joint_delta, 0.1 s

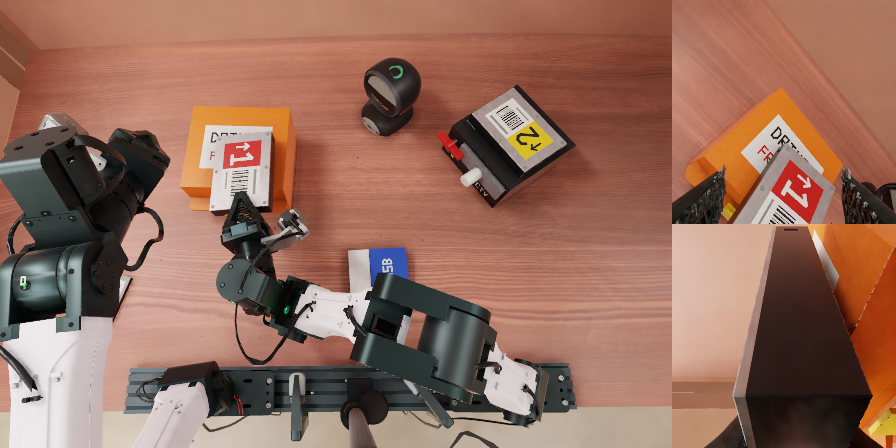R joints 70 128 68 50 54 92, 311 195 144, 96 25 -10, -7 -12 -99, 26. L joints 7 59 62 -38 -1 -42, 320 298 305, 81 12 -57, 49 -68 55, 57. Camera 58 28 787, 31 1 -95, -1 -100 -2

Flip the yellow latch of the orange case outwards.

R484299380451486520474 L457606539417499635501
